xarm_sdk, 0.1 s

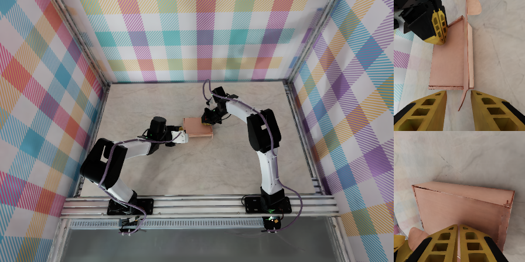R 417 -32 53, 5 58 -82, 4 -82 -57, 0. L 341 83 74, 50 -62 -61, -80 -6 -60, 29. Camera -162 0 963, 50 0 -86, -1 -100 -1
right.set_servo_cartesian([417.2, -31.9, 52.8, -144.8, -3.6, 0.2])
right.set_gripper_position(0)
left.set_servo_cartesian([340.9, 83.0, 74.4, -135.4, -31.6, -113.4])
left.set_gripper_position(265)

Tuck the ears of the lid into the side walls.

left.set_servo_cartesian([334.4, 93.1, 67.3, -134.5, -33.1, -116.4])
left.set_gripper_position(273)
